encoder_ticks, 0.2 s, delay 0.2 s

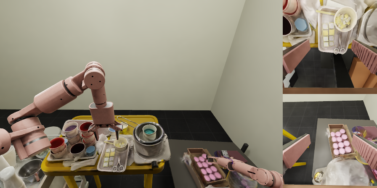R joints -103 85 115 -98 32 45 -15, 564 -439 -129, 72 3 -69, 1 -100 -4, 81. L joints -154 -97 134 -76 -49 115 -75, 479 152 126, 0 -1 -100, 5 -100 1, 81. Torso joints 81. Base. Camera 53 -1 610, 87 0 -50, 0 -100 0
879,3011,3353,931,2410,2562,1882,81,292,948,3568,1184,1492,3356,1189,81,81,0,0,2048

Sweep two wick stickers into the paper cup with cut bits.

879,3011,3353,931,2410,2562,1882,81,349,952,3593,1106,1508,3363,1141,53,81,0,0,2048
